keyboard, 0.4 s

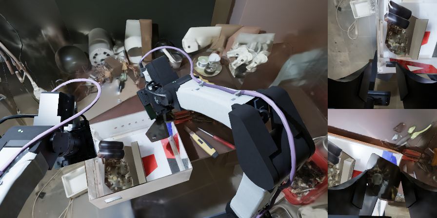R -15 614 420, -28 81 51, 85 -4 53, 67. L -231 563 223, -13 90 41, 95 0 30, 49. Camera 797, 0 83 56, 100 0 0

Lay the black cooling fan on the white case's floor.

R> a7 f8 s35 k2 q16 l1 x41
